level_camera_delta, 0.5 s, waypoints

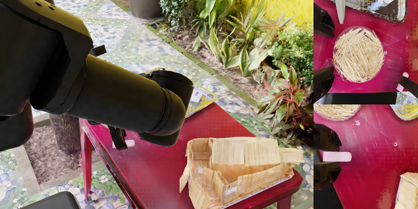R -102 700 769, 26 97 3, 13 0 -99, 23. L -179 733 998, 39 82 -42, -73 0 -69, 66. Camera 740, 0 59 81, 100 0 0

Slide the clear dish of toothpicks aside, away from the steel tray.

R519496506501489499489 L503500494500501499499
